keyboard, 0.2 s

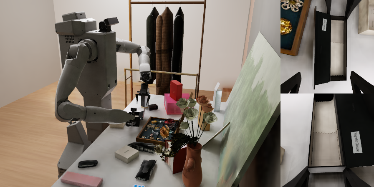R -45 868 1713, 11 59 80, 99 0 -14, 49. L 13 760 1850, -15 88 -45, -99 -12 10, 73. Camera 888, 0 34 94, 100 0 0

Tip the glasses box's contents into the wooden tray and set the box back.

R> x41 L> a4 f4 w2 x1
